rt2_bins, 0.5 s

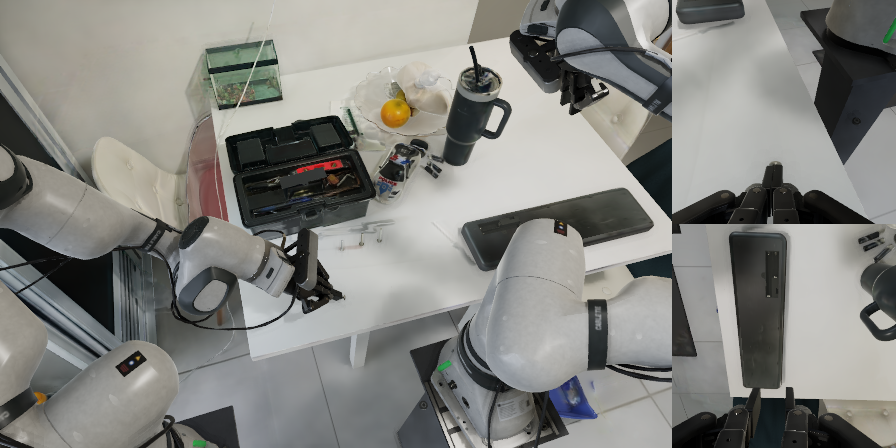R 316 -554 383, 0 -34 -94, 100 0 0, 25. L 228 -80 36, -23 -68 -70, -95 30 2, 4. Camera -170 38 934, 53 -16 -83, -29 -96 0

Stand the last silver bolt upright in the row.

0 128 128 128 128 128 128 184 128 127 129 128 128 128 255
